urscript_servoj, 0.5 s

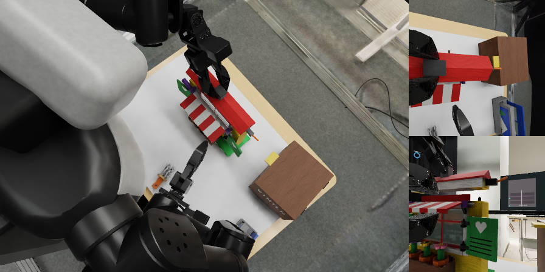R joints -29 -28 120 -97 167 -62 97, 252 -69 189, 94 35 3, 3 0 -100, 29. L joints -33 37 -49 -124 -3 63 -63, 370 9 290, 0 -58 -82, -100 -1 1, 25. Camera 117 -236 1142, 15 19 -97, 78 -62 0
servoj([-0.4980, -0.4914, 2.0931, -1.6846, 2.9138, -1.0758, 1.6952]) # right
rq_move(174) # right
servoj([-0.5738, 0.6437, -0.8519, -2.1685, -0.0466, 1.1016, -1.1042]) # left
rq_move(187) # left

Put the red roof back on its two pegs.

rq_move(172) # right
servoj([-0.5628, 0.6388, -0.8462, -2.1252, -0.0376, 1.0639, -1.1052]) # left
rq_move(255) # left
